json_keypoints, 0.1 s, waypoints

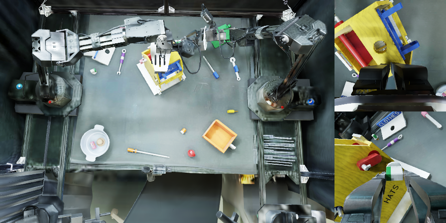R 214 -66 127, -1 97 -26, 77 -16 -62, 22. L 79 28 227, -3 4 -100, -100 -4 3, 0. Camera -267 -11 1064, 19 0 -98, 2 -100 1
{"right": {"points": [215.5, -182.2, 158.1, 198.0, -63.0, 139.9, 230.7, -69.7, 113.7]}, "left": {"points": [82.9, 22.6, 347.2, 68.8, 27.4, 227.7, 88.7, 28.2, 227.0]}}

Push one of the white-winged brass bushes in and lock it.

{"right": {"points": [207.5, -195.6, 148.5, 177.0, -80.3, 131.9, 194.7, -78.6, 122.9]}, "left": {"points": [85.2, 22.4, 344.9, 70.8, 28.6, 225.5, 90.7, 29.4, 224.8]}}
